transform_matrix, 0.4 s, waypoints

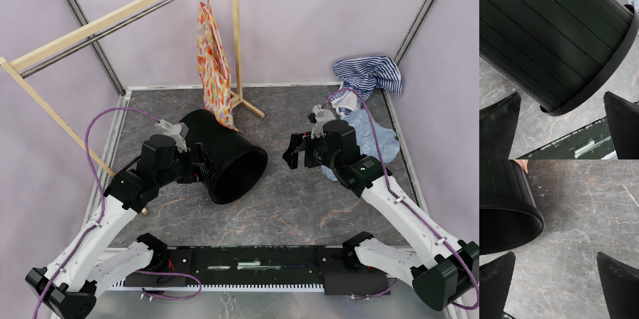R 272 -136 224, 72 45 -53, 36 -89 -27, 84. L 216 146 234, 67 -45 -59, -22 -88 42, 84. Camera -178 7 963, 50 4 -87, 0 -100 -4
right matrix: 0.599 0.358 0.716 0.272 -0.003 -0.893 0.450 -0.136 0.800 -0.272 -0.534 0.224; gripper: 0.084
left matrix: 0.713 -0.218 0.666 0.216 0.153 -0.879 -0.452 0.146 0.684 0.425 -0.593 0.234; gripper: 0.084

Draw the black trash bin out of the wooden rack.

right matrix: 0.812 0.327 0.483 0.329 -0.208 -0.611 0.764 -0.072 0.545 -0.721 -0.428 0.201
left matrix: 0.797 -0.137 0.588 0.205 0.395 -0.619 -0.679 0.156 0.457 0.773 -0.439 0.211
